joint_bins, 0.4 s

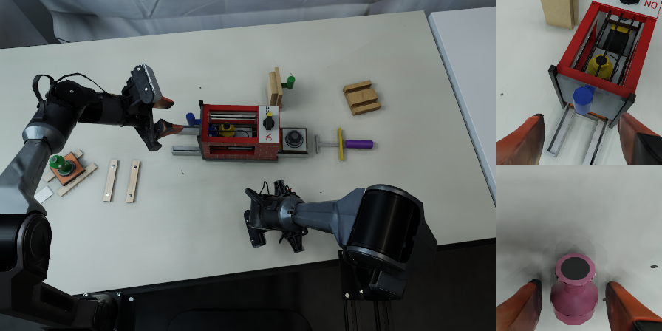R joints 60 106 -43 -19 52 -22, 153 -159 18, 8 -42 -90, 99 12 3, 42. L joints 0 105 -73 -53 57 96, 376 96 176, 17 -69 -71, -97 -24 0, 53. Camera 6 -2 869, 32 -7 -94, -14 -99 2

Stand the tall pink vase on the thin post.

126 119 126 132 137 122 47 128 128 128 128 128 128 134
